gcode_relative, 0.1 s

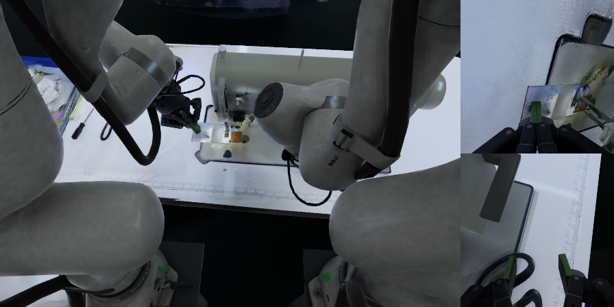R 254 -232 37, 3 -60 -80, -96 -23 14, 57. L 389 145 17, -1 -45 -89, 21 -88 44, 0. Camera -105 0 723, 51 6 -86, 6 -100 -3

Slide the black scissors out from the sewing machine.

T1 G91 G1 X-0.2 Y-0.2 Z-1.4 A0.0 B0.0 C0.0 S57.1
T2 G91 G1 X0.2 Y-3.6 Z-0.9
